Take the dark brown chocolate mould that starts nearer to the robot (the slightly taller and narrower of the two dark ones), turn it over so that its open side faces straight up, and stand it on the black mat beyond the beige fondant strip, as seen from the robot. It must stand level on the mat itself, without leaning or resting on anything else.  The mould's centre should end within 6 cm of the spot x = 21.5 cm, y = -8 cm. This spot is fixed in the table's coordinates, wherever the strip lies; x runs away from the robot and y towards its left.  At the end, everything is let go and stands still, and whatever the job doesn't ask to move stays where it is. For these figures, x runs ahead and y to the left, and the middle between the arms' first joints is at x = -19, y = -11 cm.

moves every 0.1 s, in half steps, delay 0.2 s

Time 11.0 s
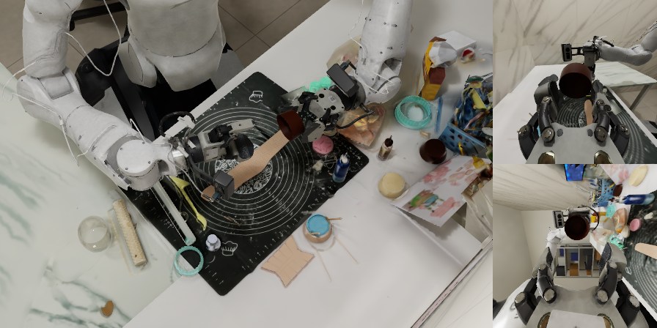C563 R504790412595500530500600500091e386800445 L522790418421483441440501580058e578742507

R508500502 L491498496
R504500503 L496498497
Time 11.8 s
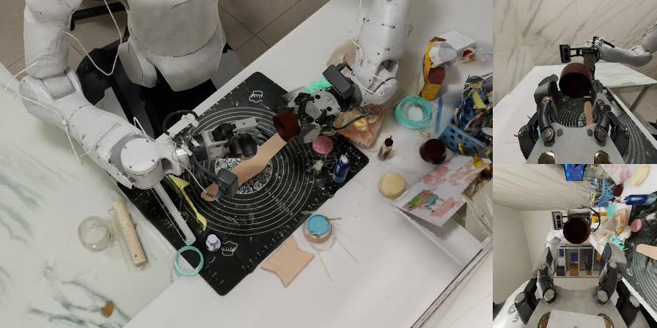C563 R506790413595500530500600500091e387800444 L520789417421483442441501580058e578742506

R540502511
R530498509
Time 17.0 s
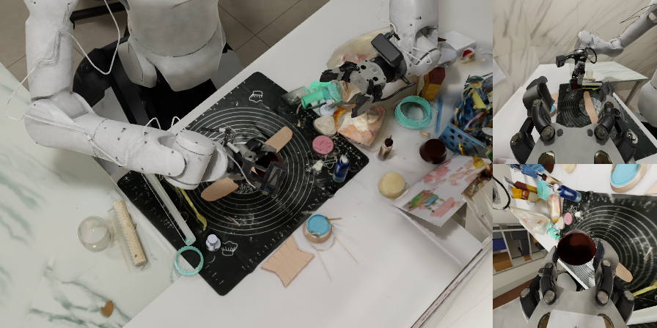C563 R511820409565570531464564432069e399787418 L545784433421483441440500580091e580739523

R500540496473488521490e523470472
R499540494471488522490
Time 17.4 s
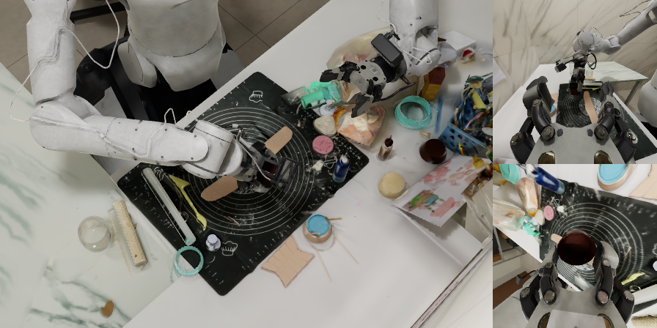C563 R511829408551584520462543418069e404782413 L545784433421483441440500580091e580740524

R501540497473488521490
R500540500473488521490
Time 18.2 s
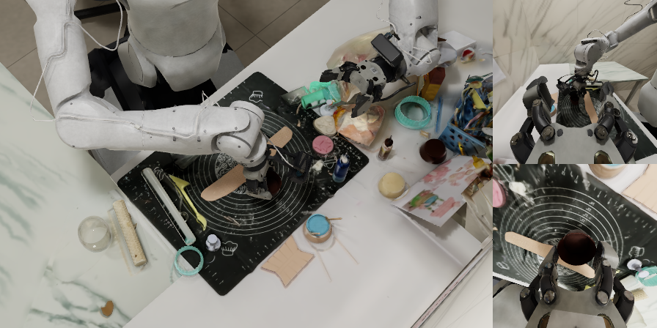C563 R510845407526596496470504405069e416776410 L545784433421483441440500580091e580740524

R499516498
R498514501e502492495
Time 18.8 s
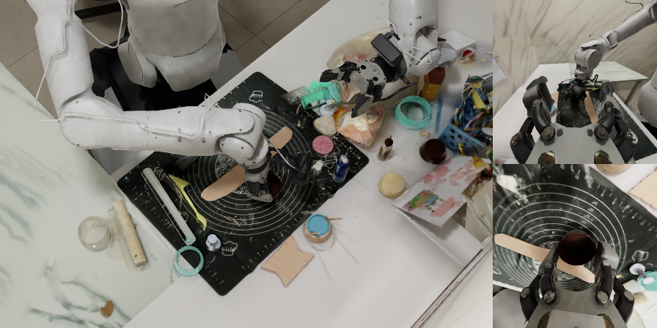C563 R511850407525597494471502404069e418776410 L545784433421483441440500580091e580741524

R498506501 Le498510505
Le498510505
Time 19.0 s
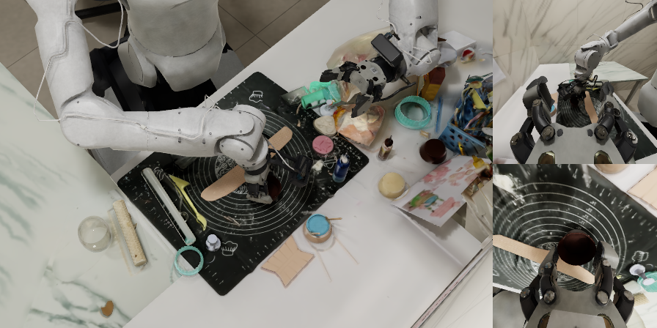C563 R510851406525597494471501404069e418776410 L545784433421483441440500580091e580741525

hold
hold
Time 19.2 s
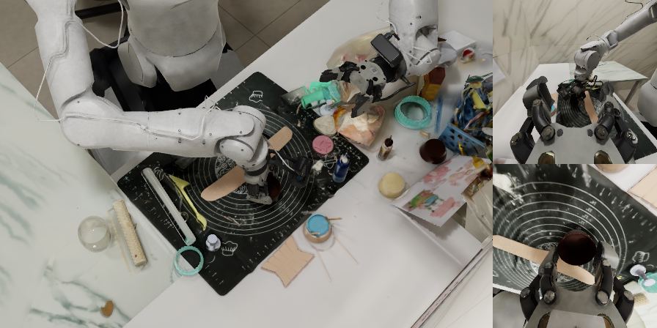C563 R510851406525597494470501404069e418776411 L545784433421483441440500580091e580741525

hold
hold
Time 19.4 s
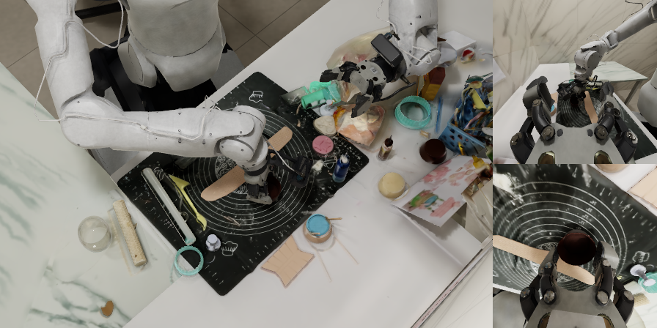C563 R510851406525597494470502404069e418776411 L545784433421483441440500580091e580741525

hold
hold
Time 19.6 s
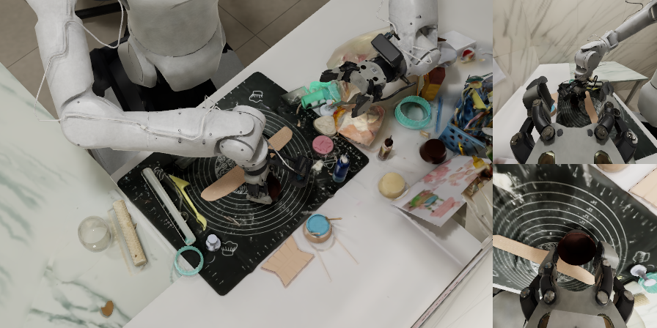C563 R510851406525597494471502404069e418776411 L545784433421483441440500580091e580741525

hold
R500504500
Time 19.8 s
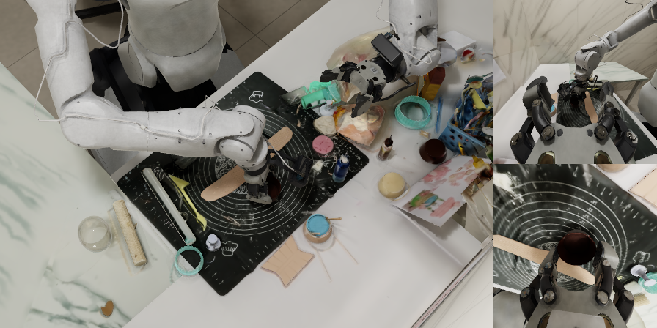C563 R510851406525597494471502404069e418776411 L545784433421483441440500580091e580741525

R500508500
R500510500
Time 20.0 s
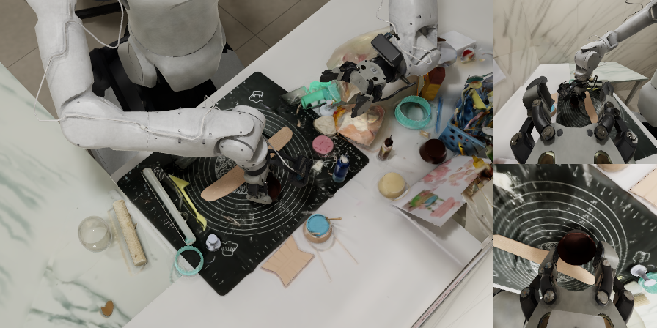C563 R510851406525597494471502404069e418776411 L545784433421483441440500580091e580742525

R502508499
R503508501
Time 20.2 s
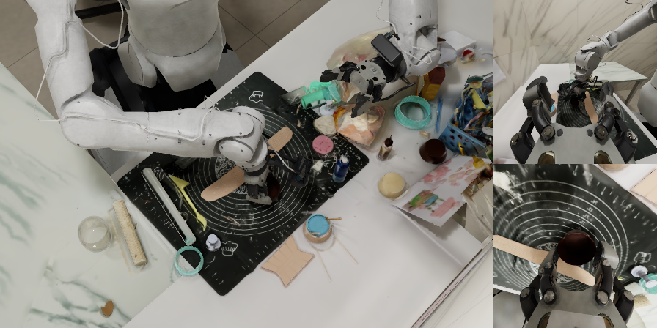C563 R510852406525597494471502404069e418776411 L545784433421483441440500580091e580742525

R501510502
R501510502
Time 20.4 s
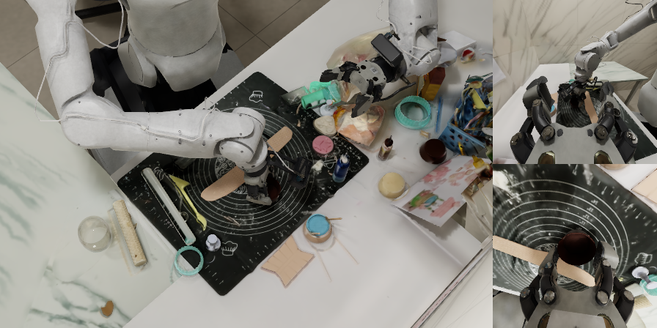C563 R510853406525597494471502404069e418777411 L545784433421483441440500580091e580742525

R500510500
R502508499
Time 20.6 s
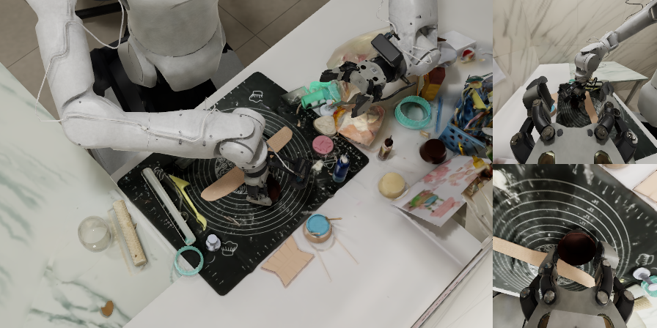C563 R510854406525597494471502404069e418777411 L545784433421483441440500580091e580742525

R500500500
R500500500
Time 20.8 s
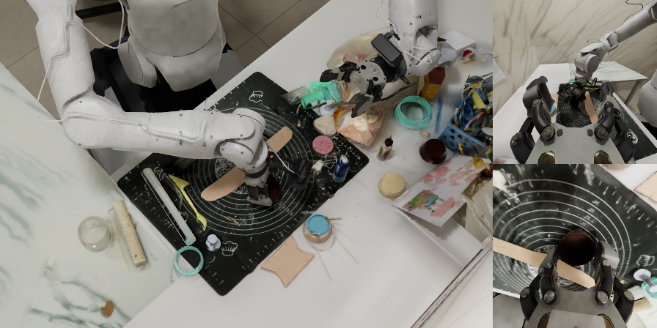C563 R511854406525597494471502404069e418777411 L545784433421483441440500580091e580742525

hold
hold
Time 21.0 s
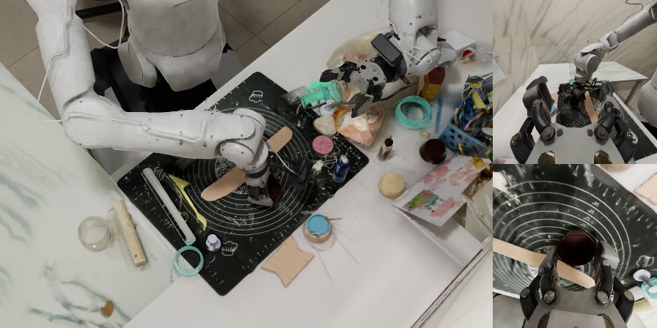C563 R511854406526596494471502404069e419777412 L545784433421483441440500580091e580742525

hold
R500500500500500500522
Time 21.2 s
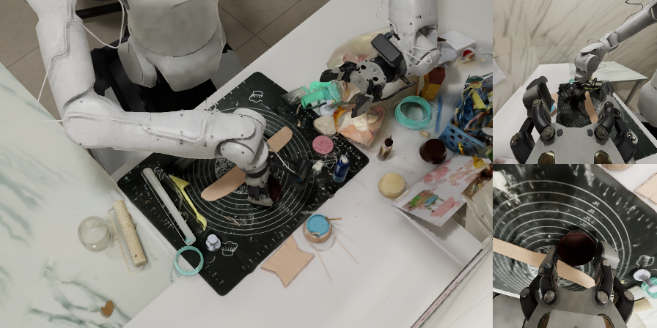C563 R511854406525597494471502404069e419777412 L545784433421483441440500580091e580742525

R500500500500500500522
R500500500500500500520
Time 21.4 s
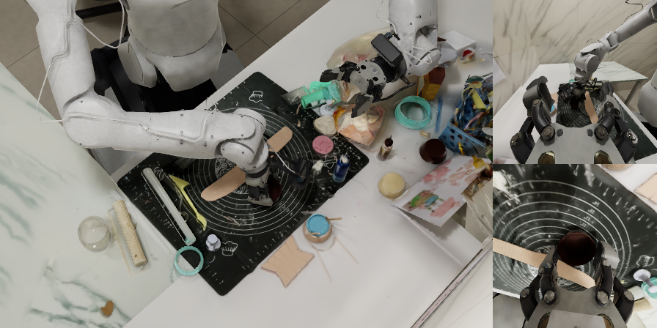C563 R511854406525597494471502404069e419777412 L545784433421483441440500580091e580742525

R500500500500500500505
hold
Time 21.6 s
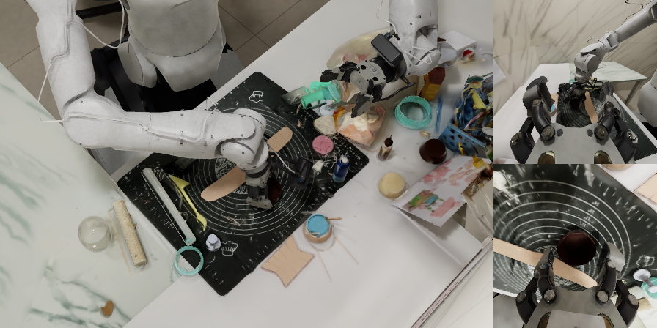C563 R511854406525597494471502404087e419777412 L545784433421483441440500580091e580742525

hold
hold
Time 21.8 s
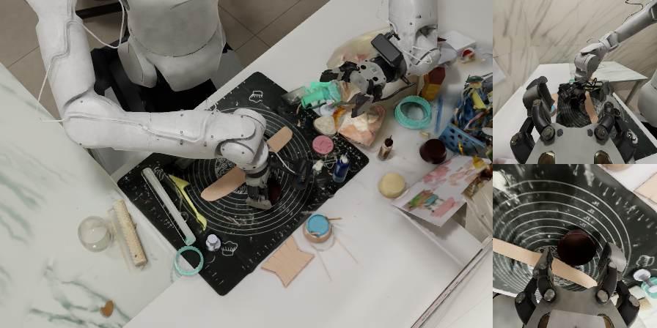C563 R511854406525597494471502404090e419777412 L545784433421483441440500580091e580742525

R498490501
R496482500
R491460500
R487442500
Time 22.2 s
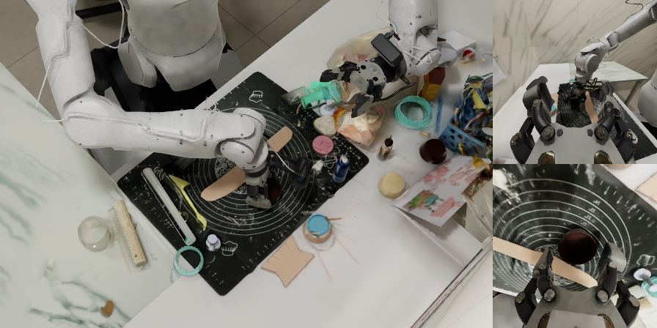C563 R510853407525597494471502404090e418777411 L545784433421483441440500580091e580742525

R487428500
R487426500
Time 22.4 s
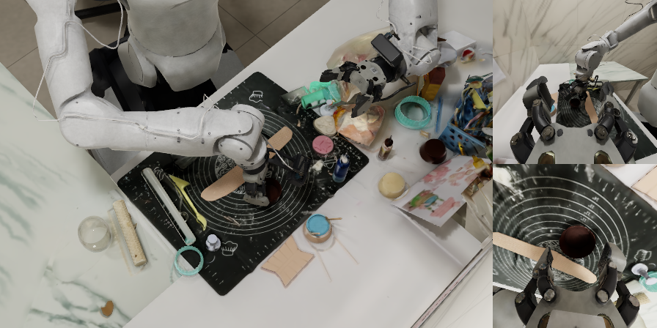C563 R509849407524597494471502404090e417776410 L545784433421483441440500580091e580742525

R488428499
R488430499
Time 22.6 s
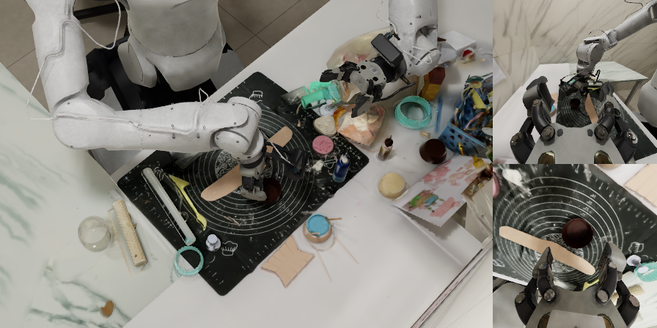C563 R507843408524597494471502404090e415774408 L545784433421483441440500580091e580742525

R490448498e486460473
R495464498e491460475
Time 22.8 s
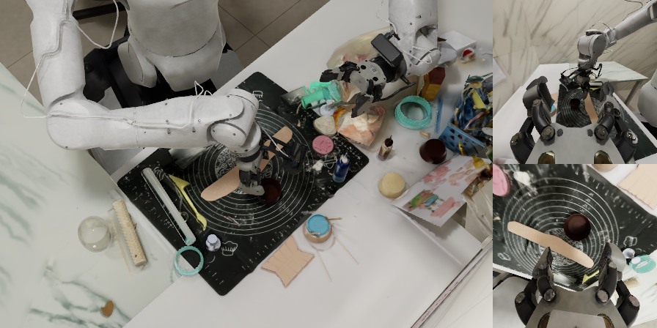C563 R506836408524597494471502404090e413771406 L545784433421483441440500580091e580742525

R496484493
R500492496
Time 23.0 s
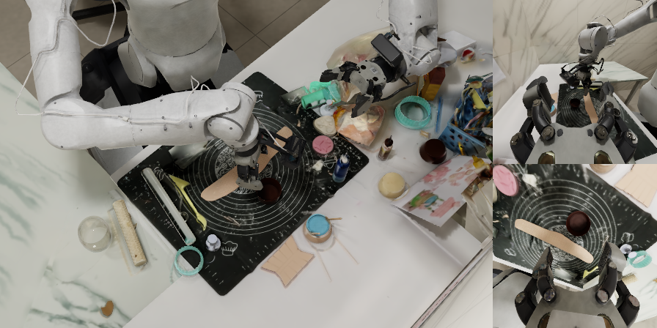C563 R505831409525597495471503404090e412768404 L545784433421483441440500580091e580742525

hold
hold
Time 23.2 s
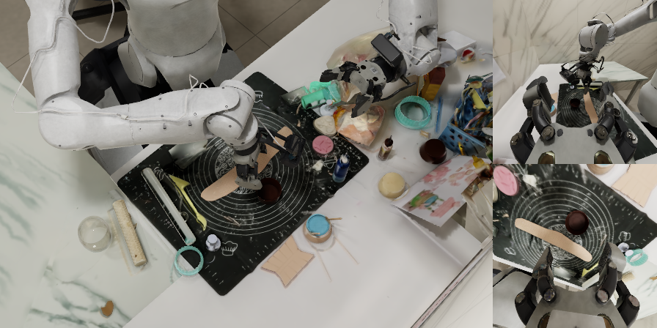C563 R505830408525597494471502404090e412766403 L545784433421483441440500580091e580742525

hold
hold
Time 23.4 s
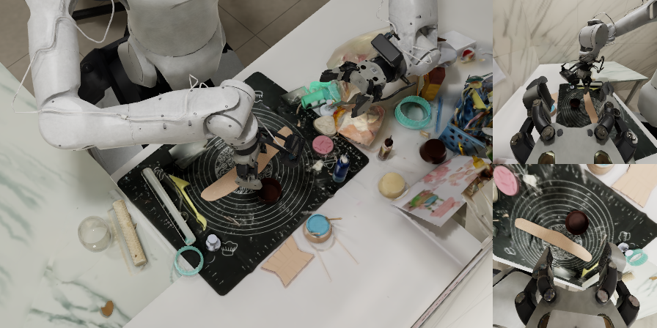C563 R505830408525597494471502404090e412766403 L545784433421483441440500580091e580742525

hold
hold
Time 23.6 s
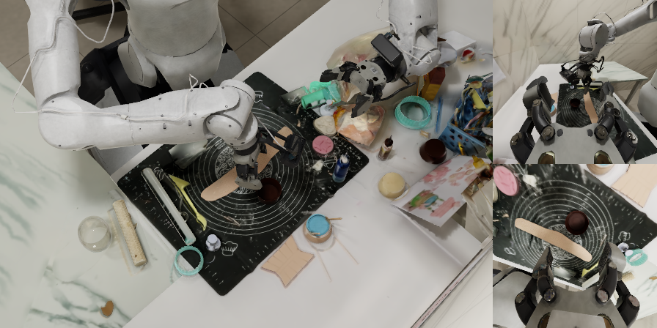C563 R505830408525597494471502404090e412766403 L545784433421483441440500580091e580742525

hold
hold
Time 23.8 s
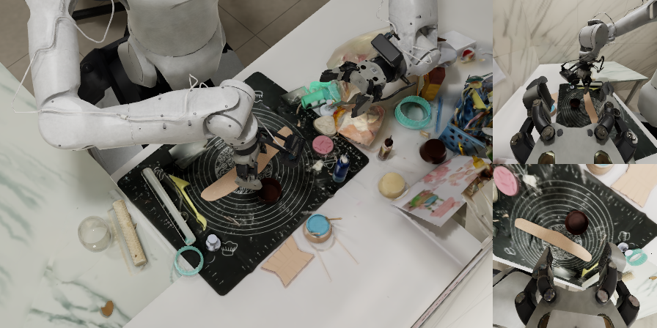C563 R505830408525597494471502404090e412766403 L545784433421483441440500580091e580742525

hold
hold
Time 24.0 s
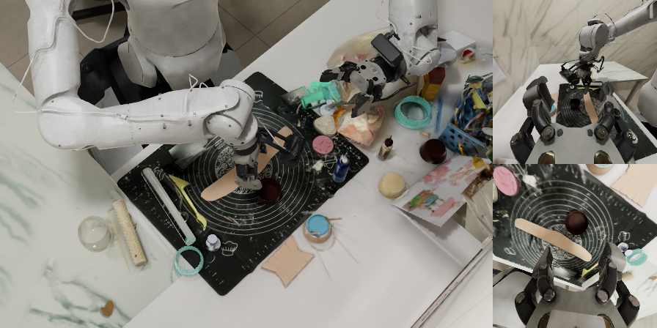C563 R505830408525597494471502404090e412766402 L545784433421483441440500580091e580742525

hold
hold
